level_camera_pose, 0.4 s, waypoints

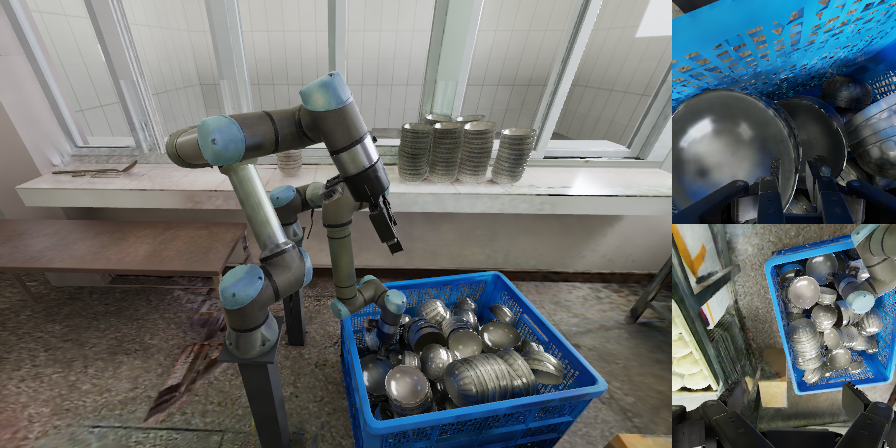R 120 325 486, 46 89 -3, 7 0 100, 88. L 178 1047 722, -10 100 0, 22 2 97, 26. Camera 612, 0 51 86, 100 0 0
R530581372546589497507500600088 L545762431490600500522502597026

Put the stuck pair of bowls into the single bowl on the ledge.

L544764431492600499522502597000
